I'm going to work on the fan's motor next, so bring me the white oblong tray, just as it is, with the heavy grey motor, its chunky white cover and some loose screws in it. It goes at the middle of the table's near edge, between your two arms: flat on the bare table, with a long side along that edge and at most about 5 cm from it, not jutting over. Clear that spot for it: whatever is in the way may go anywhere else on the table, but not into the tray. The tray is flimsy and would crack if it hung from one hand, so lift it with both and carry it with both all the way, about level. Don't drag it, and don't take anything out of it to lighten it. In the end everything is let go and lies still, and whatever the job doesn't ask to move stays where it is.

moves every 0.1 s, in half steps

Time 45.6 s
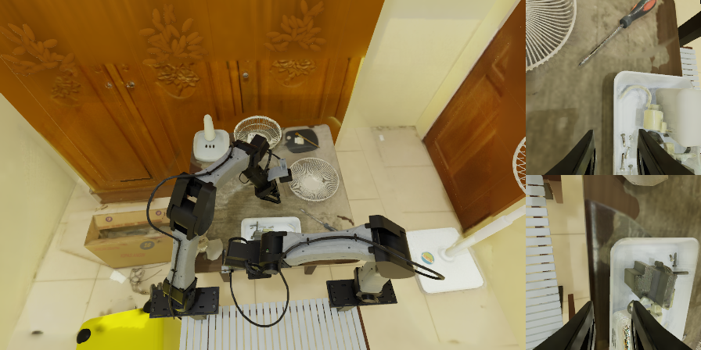C556 R492712314480593530495468595029 L513711365558578476506467406032

hold
hold
hold
hold
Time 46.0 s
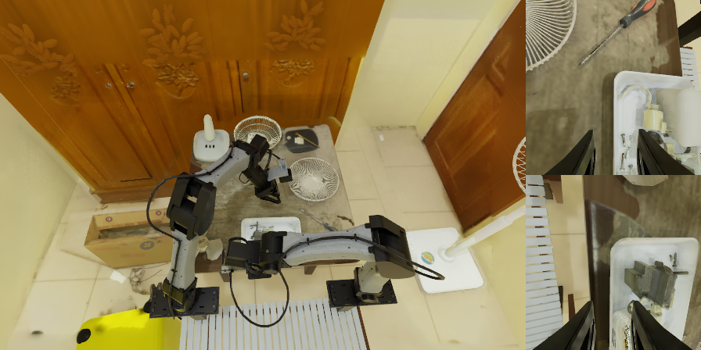C556 R492712314480593530495468595029 L513711365558578476506467406032

done
